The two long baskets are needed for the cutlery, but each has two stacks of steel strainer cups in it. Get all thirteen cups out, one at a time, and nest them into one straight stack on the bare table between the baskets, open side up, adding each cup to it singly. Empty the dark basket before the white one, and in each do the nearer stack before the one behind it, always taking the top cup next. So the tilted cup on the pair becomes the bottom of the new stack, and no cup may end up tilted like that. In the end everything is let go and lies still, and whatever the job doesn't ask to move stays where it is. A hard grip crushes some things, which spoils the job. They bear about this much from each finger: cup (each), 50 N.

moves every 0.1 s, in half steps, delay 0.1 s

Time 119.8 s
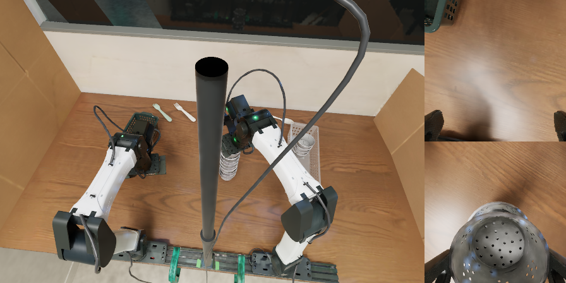C556 R522676358484594531589501545074 L445693342496599515599501515091

R500494500
R500494500
R500494500
R499494501
R499494501
R499496501
R499496501
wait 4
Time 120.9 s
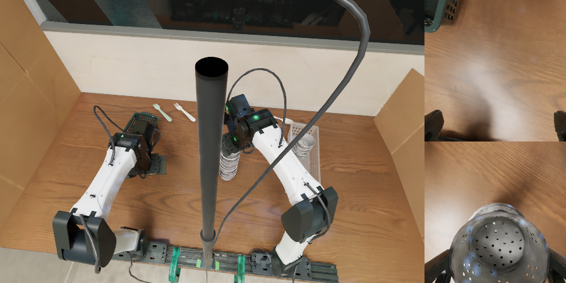C556 R522675358484593532589500545074 L445693342496599515599501515091

hold
R499506501
R497512503
R496516504497500500500
R496522504
R496526507493500499500
R496530507493500499500
R496536507491500497500
R494542509490500496500
R494546509489500494500
R494546509487500496500
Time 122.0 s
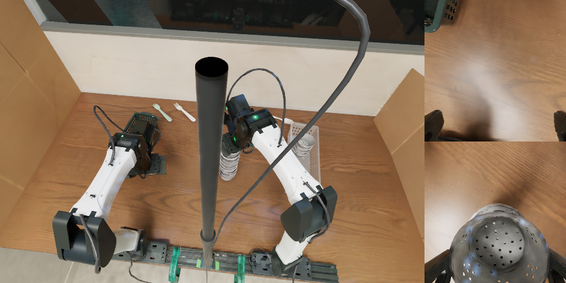C556 R522676358484594531589500545074 L445693342496599515599501515091

R494546509489500497500
R496542507490500496500
R496542507490500496500
R497546509489500494500
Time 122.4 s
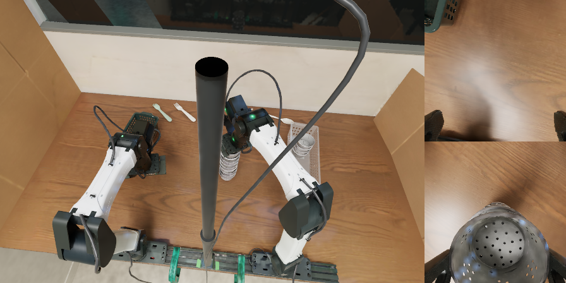C556 R522678359485595529589501545074 L445693342496599515599501515091

R496546507487500496500
R496546507489500497500
R496544507490500496500
R497542506490500496500
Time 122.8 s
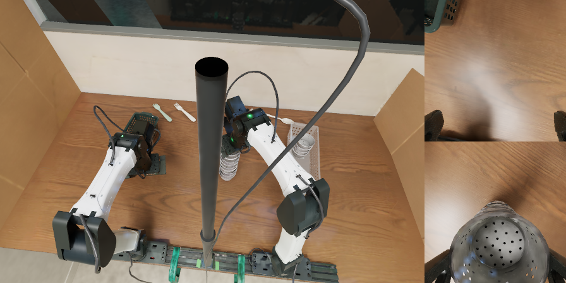C556 R521681359486596526589501545074 L445693342496599515599501515091

R497546506489500494500
R496552507487500496500
R496554507486500494500
R500500500500500500500
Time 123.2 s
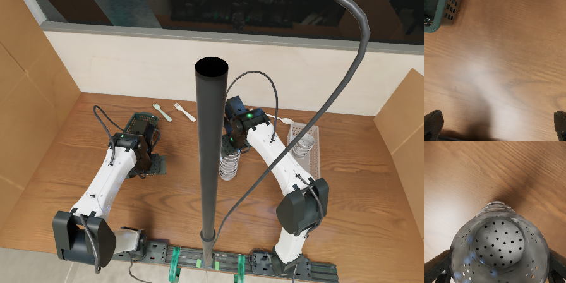C556 R521681360486596526589501545074 L445693342496599515599501515091

R500500500
hold
hold
R500502500500500500518
R500502500500500500518
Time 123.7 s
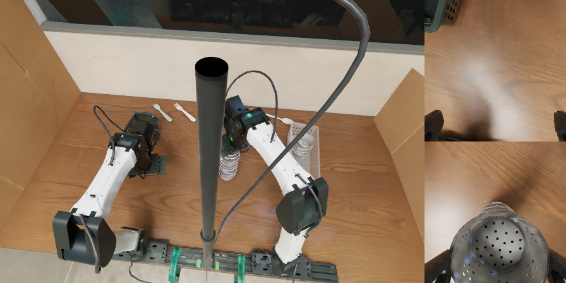C556 R521681360486596526589501545081 L445693342496599515599501515091

R500502500500500500510
hold
R500490500
R500476500
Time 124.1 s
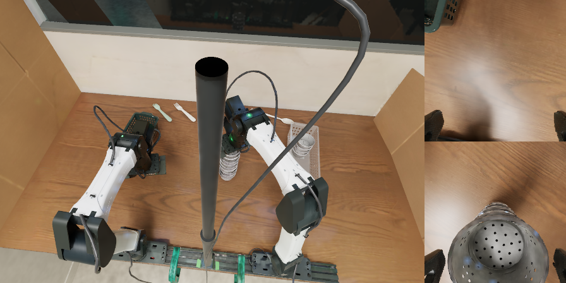C556 R521681360486596526589501545091 L445693342496599515599501515091

R507446504
R513428513
R554452536500516500500
R594490559497530500500
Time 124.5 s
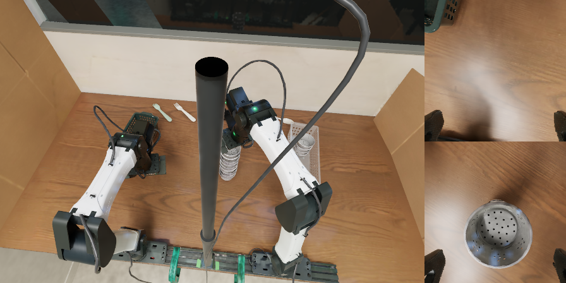C556 R523667360485594530590500543091 L445693342496599515599501515091

R629532574491550497500
R634548581490560499500
R634560584492570500500
R639564589494580500500
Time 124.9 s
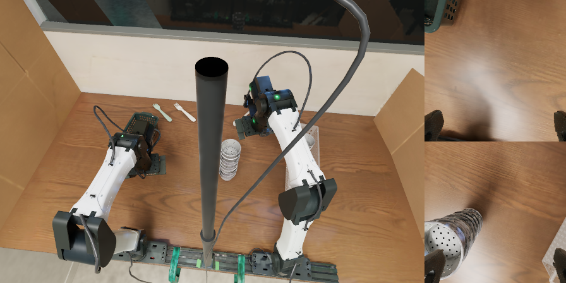C556 R545670371494595531599501515091 L445693342496599515599501515091

R648564587497586500500
R655566582497590500500
R666566571499588499500
R672566562499586499500
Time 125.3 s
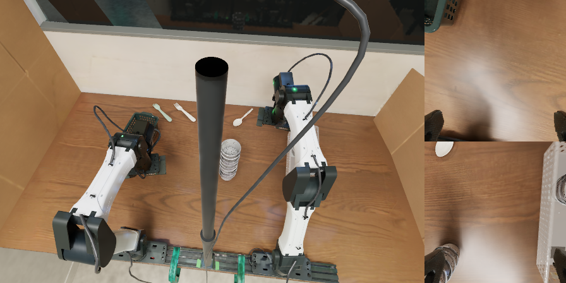C556 R568677383507595530596502471091 L445693342496599515599501515091

R679570547499576499500
R681576535497568500500
R654586514494548500500
R626594503493530499500
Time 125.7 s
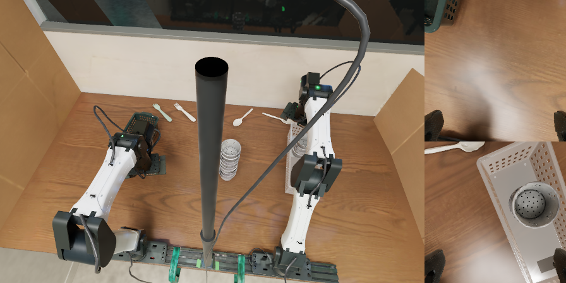C556 R597686390518595527579503439091 L445693342496599515599501515091

R581588492492514500500
R551588483486506503500
R525566483486502503500
R513542490490498501500
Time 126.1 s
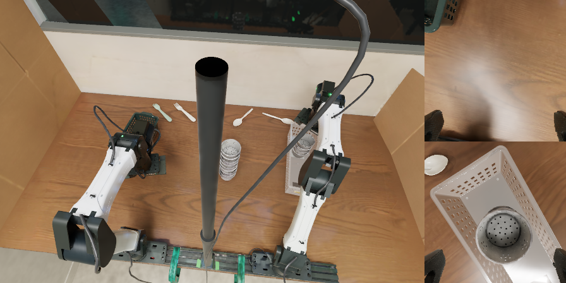C556 R606694389519595525574502433091 L445693342496599515599501515091

R510534493493498501500
R510532493493500501500
R508532491493500501500
R508528491493500501500
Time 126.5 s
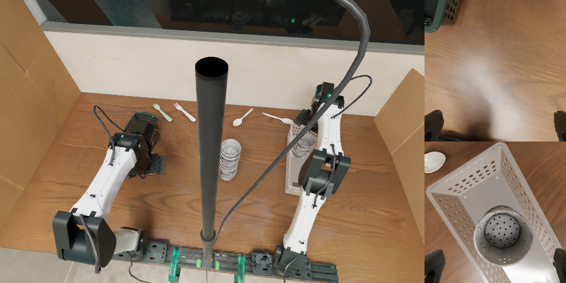C556 R607695389519595525575502434091 L445693342496599515599501515091

R508524491493500501500
R507516496
R503516497
R499516499
